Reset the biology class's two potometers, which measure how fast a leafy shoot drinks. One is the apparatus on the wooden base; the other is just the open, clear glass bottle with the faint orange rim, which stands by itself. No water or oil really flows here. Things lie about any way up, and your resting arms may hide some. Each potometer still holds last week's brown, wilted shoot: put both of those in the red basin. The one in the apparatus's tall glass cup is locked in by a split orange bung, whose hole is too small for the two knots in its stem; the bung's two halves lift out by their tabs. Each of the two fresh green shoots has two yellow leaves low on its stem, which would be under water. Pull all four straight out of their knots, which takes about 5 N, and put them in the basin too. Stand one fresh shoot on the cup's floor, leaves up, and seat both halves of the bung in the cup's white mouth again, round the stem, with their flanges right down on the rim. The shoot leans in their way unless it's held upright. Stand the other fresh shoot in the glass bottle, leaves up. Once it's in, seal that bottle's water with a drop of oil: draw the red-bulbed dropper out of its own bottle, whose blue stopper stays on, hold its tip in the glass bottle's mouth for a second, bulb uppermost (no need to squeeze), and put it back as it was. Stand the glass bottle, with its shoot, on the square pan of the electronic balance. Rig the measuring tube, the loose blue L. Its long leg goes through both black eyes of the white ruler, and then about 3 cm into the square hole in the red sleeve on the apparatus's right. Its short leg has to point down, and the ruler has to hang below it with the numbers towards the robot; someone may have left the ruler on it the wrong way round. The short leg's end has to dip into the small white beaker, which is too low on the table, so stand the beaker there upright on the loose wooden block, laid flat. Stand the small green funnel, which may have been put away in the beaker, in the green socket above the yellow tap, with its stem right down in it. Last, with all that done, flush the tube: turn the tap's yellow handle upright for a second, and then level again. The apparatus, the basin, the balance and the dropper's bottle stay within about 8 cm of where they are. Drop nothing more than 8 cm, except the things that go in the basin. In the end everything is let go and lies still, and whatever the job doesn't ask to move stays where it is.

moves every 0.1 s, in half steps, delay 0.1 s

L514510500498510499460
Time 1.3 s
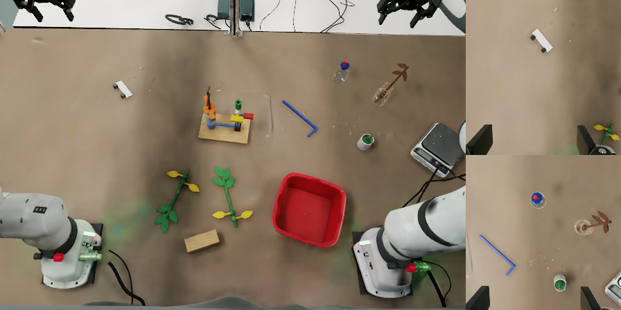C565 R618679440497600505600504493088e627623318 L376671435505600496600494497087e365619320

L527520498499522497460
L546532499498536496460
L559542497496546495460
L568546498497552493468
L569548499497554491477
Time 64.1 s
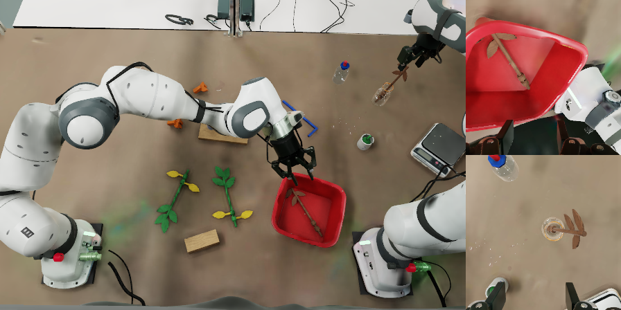C565 R649722438499600499596502529062e632624323 L558745342548568444587455520050e416661353

R524526499501492498500 L496504500
R523524498501492498500 L496504500
R522524500502492497500 L496504500
R520522499502492497500 L496504500
R520522499502492497500 L496504500
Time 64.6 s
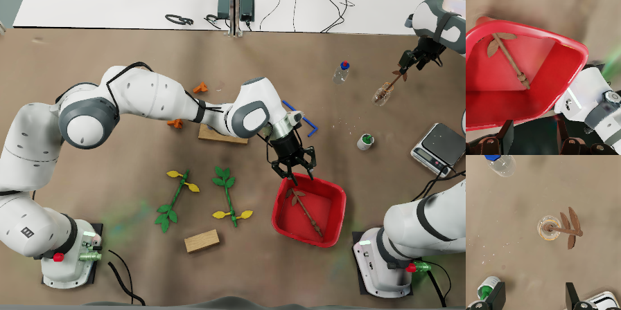C565 R652726438499600499595501533062e632625324 L558745342548568444587456521050e416661353

R517518499501494498500
R514512500501494498500
R512508500 L502498497
R509506501 L504496498
R509506501 L504496498
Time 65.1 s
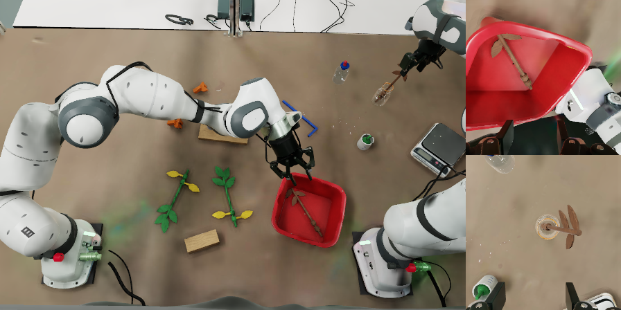C565 R653727437499600499594502534062e632625325 L557746342547568444588457522050e416661353

R509506501 L503498499
R509506501 L503498499
R509506501 L504498500
R507506500 L504498500
R506504499 L504498500
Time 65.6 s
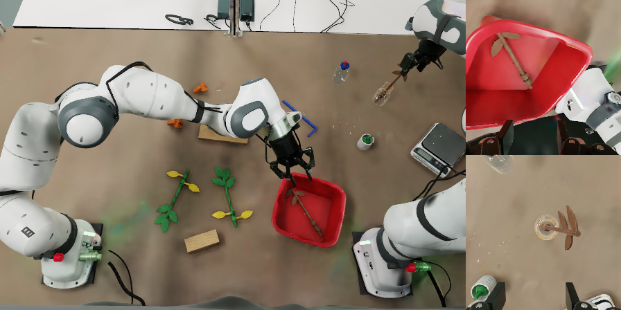C565 R653728438499600499594501535062e632625325 L557746342547568444588457522050e416661353

L504498500
L504498500
L504498500
L504498500
L503498502
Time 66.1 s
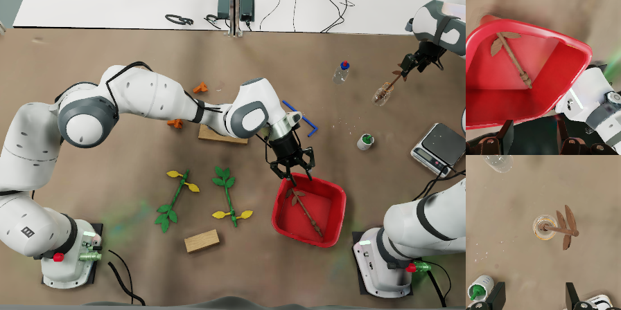C565 R654728438500600500593501536062e633625325 L557746342547568444588457522050e416661353

hold
hold
hold
R506506513498496506478
R512512529495492511478
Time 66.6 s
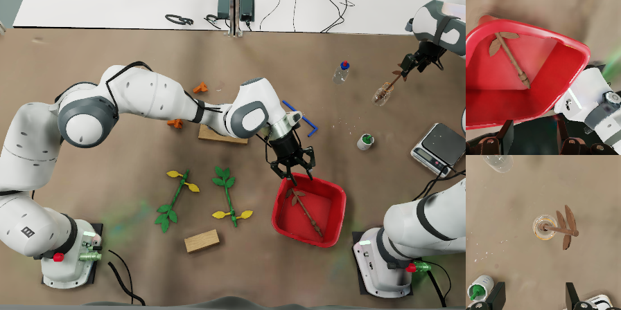C565 R654728438500600500593501536060e633626326 L557745342548567444587457522050e416661353

R518520542491488518482
R520524558488488523491
R520528565485486526500
R517528570487486527500
R512530567488486526500
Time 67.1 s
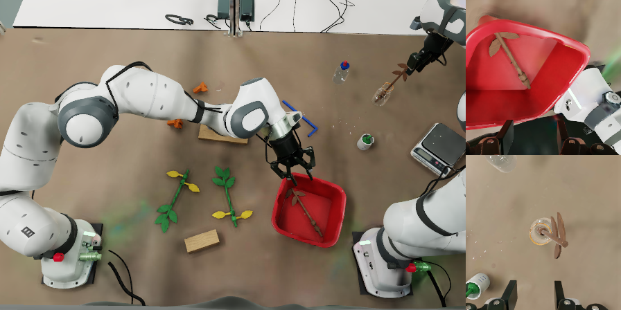C565 R658731442493600496590508542040e635629333 L557745342548567444587457522050e416661353

R507532564488486526500
R501534558489488524500
R497532553492488523500
R492524542493492519500
R487520532496494514500
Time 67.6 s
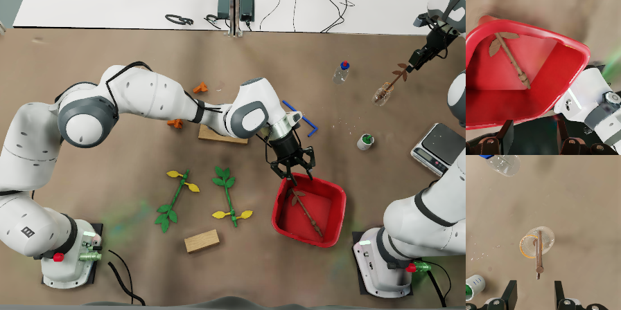C565 R663738450481598489584522549040e640638347 L557745342548567444587457522050e416661353

R481516521497498512500
R477514514498498511500
R476512511499500509500
R477514509499500509500
R477516509499500509500
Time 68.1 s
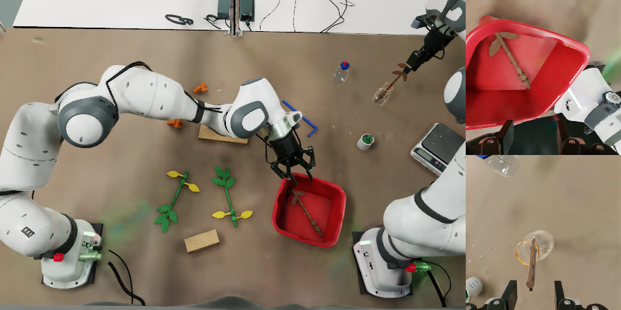C565 R662742452480597487583524550040e641642351 L557745342548567444587457522050e416661353

R477518509500500507500
R480514509500500507500
R482510510500500507500
R484506511500502507500
R484504511500502507500
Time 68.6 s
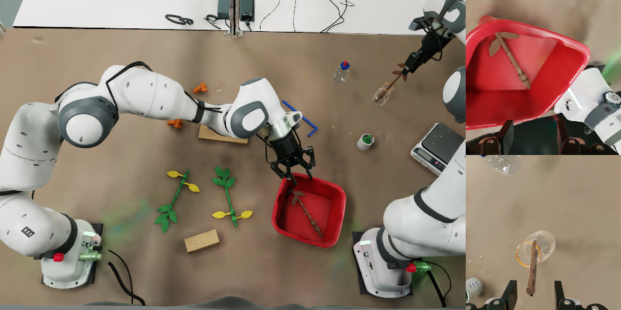C565 R662744452479597486583525550040e641643352 L557745342548567444587457522050e416661353

R484502511503502507500
R484502511503502507500
R484502511503502507500
R483502508500502507500
R483502508500502507500
R486502507
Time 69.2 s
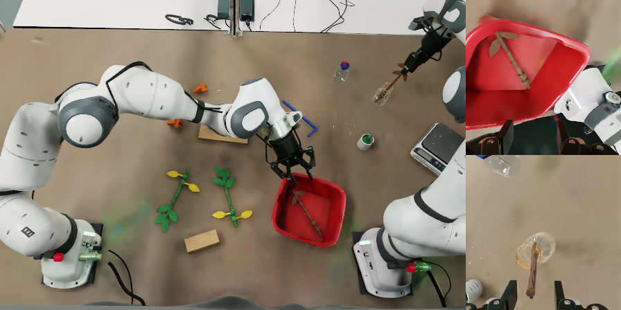C565 R661744452479597487583525550040e641643352 L557745342548567444587457522050e416661353

R488502507
R490502505
R490502505
R490502505
R490500505
R490500505
R492500505
R494500506
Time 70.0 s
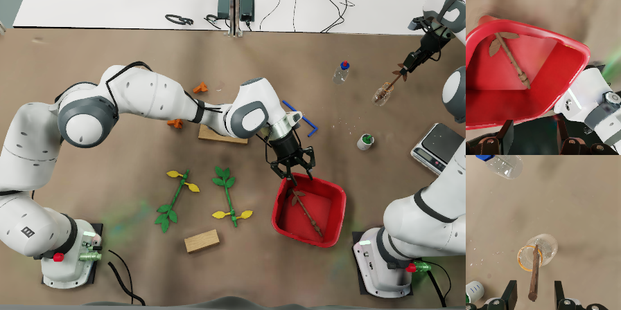C565 R660745452478597487583526550040e641643352 L557745342548567444587457522050e416661353

R494500506
R495500504
R497500505
R497498505
R497498505
R497498505
R497498505
R497498505
R498498503
hold
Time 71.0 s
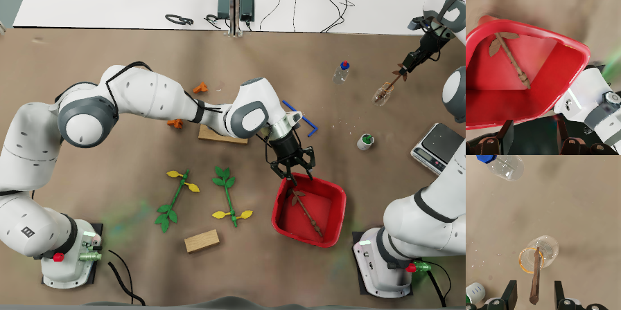C565 R660745453477596487583527550040e641643352 L557745342548567444587457522050e416661353

hold
hold
R498498499499498502460
R498498499499498502460
R498500499500500500464
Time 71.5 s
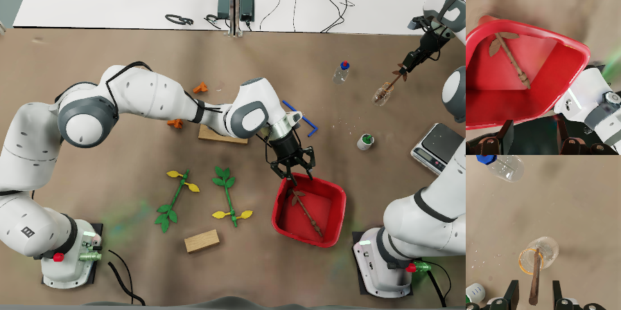C565 R660745453476596487582527550032e641643352 L557745342548567444587457522050e416661353

R501500498500500500473
R499500497500500500483
R499500497500500500491
R499500497500500500492
R499500497500500500492
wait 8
R492488495503500492492 L474492512503502502500
R483476489507500485492 L449482524507502504500
R483476489507500485492 L447482523507502504500
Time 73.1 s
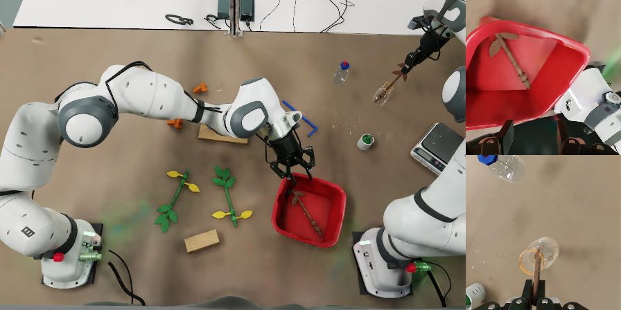C565 R659745453476596487582527550008e641643352 L557745342548568444587456522050e415661353

R482466484507502481492 L427474529510504506500
R484462480510504478492 L412468529511504509500
R485460479511504476492 L400464531512506510500
R489468481509504479492 L416470520511504509500
R495454482505504484492 L410470521510504511500
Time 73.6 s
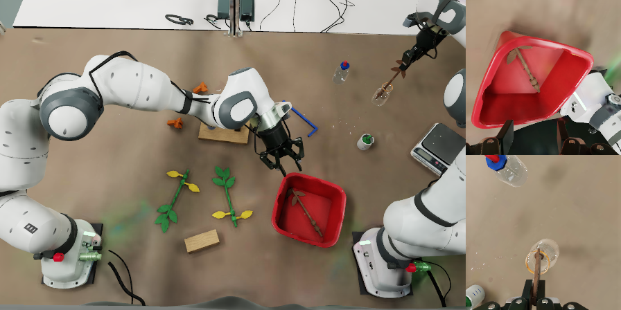C565 R656740453483598492583519553008e638638347 L548742348547570446588456520050e409655354

R504440486503504488492 L407468519510504511500
R511424490502506489492 L398464525511506512500
R511438490501506491492 L417468518508504510500
R512434493499504490492 L413466520509504508500
R512432496498504492492 L410464521509504508500
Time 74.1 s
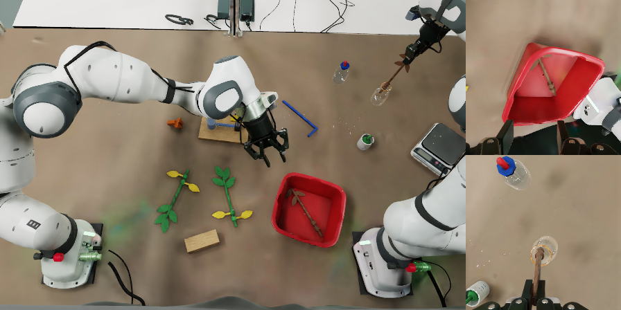C565 R654729451486599495583514553008e636634341 L534738355543576451590459515050e400645352

R513426499498504492492 L402460523509504508500
R514442500498506492492 L421466516506502509500
R513450499497506493492 L417462518506502509500
R510458495495506492492 L414460519507502507500
R510460495495504492492 L407456523509504508500
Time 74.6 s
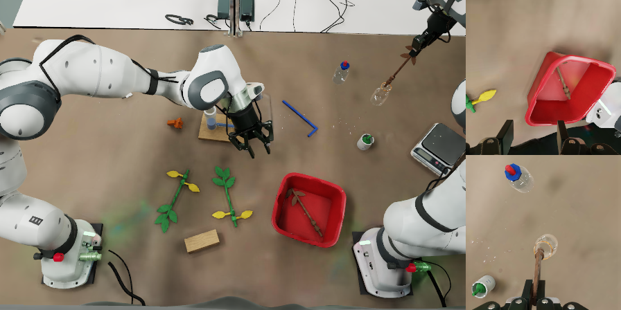C565 R655720451487599496583513554008e636632339 L523734360540579454591461512050e393638348

R509468497497504493492 L423462517506502506500
R503478488496504495492 L420460517507502507500
R496486476494506498492 L418458516507502507500
R492492469493506500492 L408454522507502507500
R493494474494506501492 L426460515506502506500
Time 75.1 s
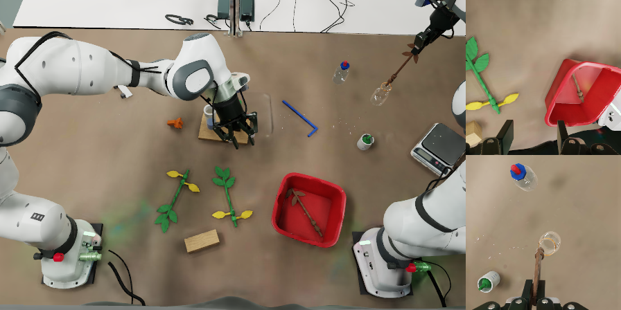C565 R654716450486599494583515554008e636632338 L509730367536583458593464508050e387631341

R481500459494506506492 L424458515506502506500
R467504443492506509492 L421456516508502505500
R458508428490506512492 L412454522508502505500
R467504441494506510492 L428458516507502504500
R461504435492504512492 L425458516507502504500
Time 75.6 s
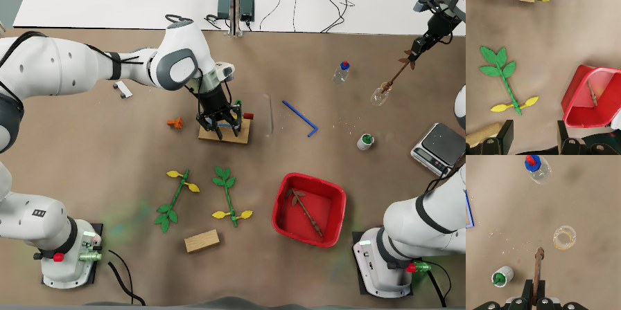C565 R650718443481598489583522552008e635630336 L496725373532587462594467504050e382626334

R455508426490504515492 L424456518507502504500
R446512413488504519492 L417454522508502505500
R457508427493502515492 L430456517507500504500
R456508424493502515492 L428454516507500504500
R454508420492502516492 L425452516507502504500
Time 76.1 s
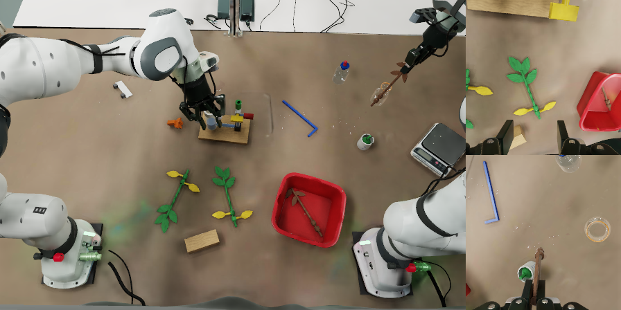C565 R643720432471594483581533549008e635627330 L484721379528590466595470501050e379622326

R447510412490502520492 L418450521507502504500
R459508426492500516492 L434456514505500503500
R458510425492500516492 L431454515508500503500
R454510423491502518492 L428454516508502503500
R447512416490502520492 L419450519507504504500
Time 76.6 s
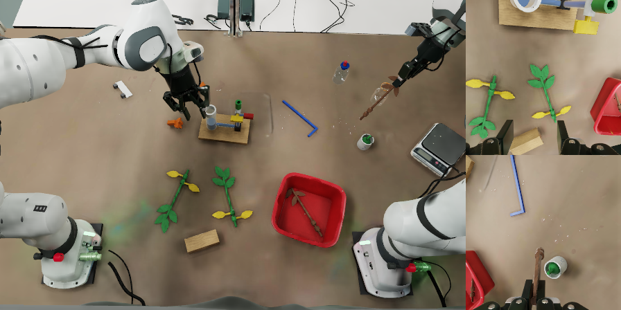C565 R634723419461589477576545546008e634625324 L471717384525592470596474499050e378620319

R459508431493502515492 L433454512505502503500
R453510432492502516492 L431454515507502504500
R447510430490502520492 L427456517508504505500
R436514426488502523492 L418454521510504506500
R451510440491502518492 L431458515508504505500
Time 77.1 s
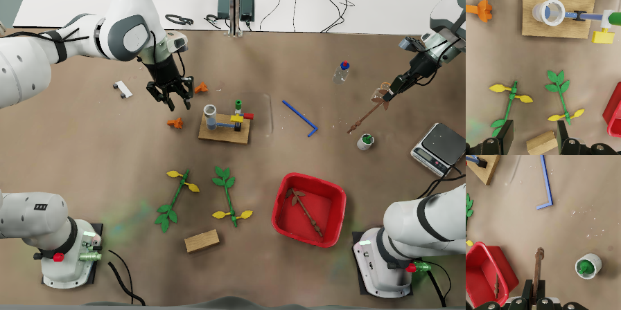C565 R625726407450582471570557542008e633624320 L459712390522594474597476496050e376619313

R448512440491502518492 L430456517508504505500
R442512439490502520492 L425456516508504505500
R432514435488502523492 L418452521508504505500
R446510447489502517492 L432458513507502504500
R450510441489500517492 L431456515507502504500
